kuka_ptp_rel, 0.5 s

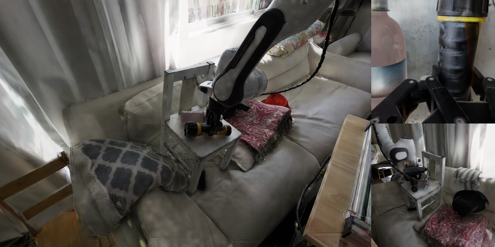R joints 8 41 5 -120 24 169 -64, 575 131 335, 12 16 -98, -78 63 1, 41. Camera 253 614 892, 52 -54 -67, -74 -67 -4

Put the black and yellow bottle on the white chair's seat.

PTP_REL {A1 0.10, A2 -0.04, A3 -0.03, A4 -0.13, A5 0.22, A6 0.08, A7 -0.17}
GRIP(7.3)
